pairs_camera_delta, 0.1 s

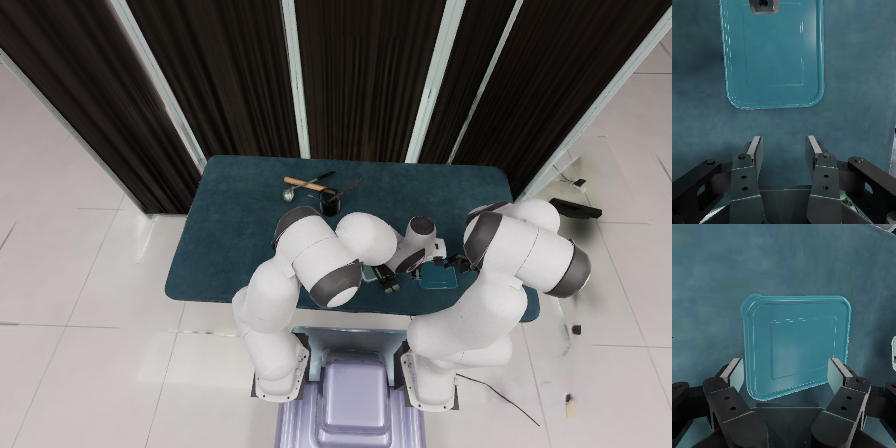R 444 167 1259, -46 46 76, -89 -22 -40, 72. L 287 169 1237, 12 51 85, -1 86 -51, 38. Camera 1229, -1 -50 -86

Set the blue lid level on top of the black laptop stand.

R: position x=+0 y=+2 z=-1 rotation rx=-0.1 ry=+0.1 rz=+0.2 grip=+1 | L: position x=+9 y=+2 z=+17 rotation rx=+0.3 ry=-0.3 rz=-1.0
